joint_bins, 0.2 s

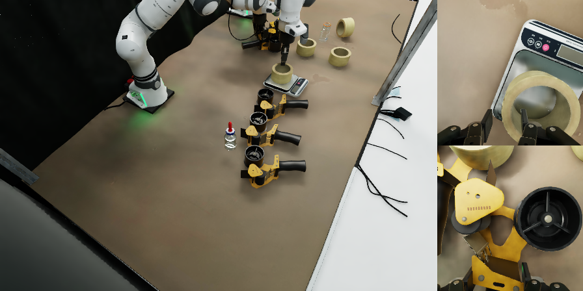R joints 37 52 41 -87 -44 132 36, 266 161 59, 7 11 -99, 83 -56 -1, 59. L joints -41 52 -14 -68 14 117 -76, 495 -48 102, 0 0 -100, 35 -94 0, 41. Camera 851 -1134 867, -37 48 -80, 84 54 -6

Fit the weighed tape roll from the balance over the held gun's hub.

127 121 124 115 118 146 139 53 128 131 129 128 128 131 128 116
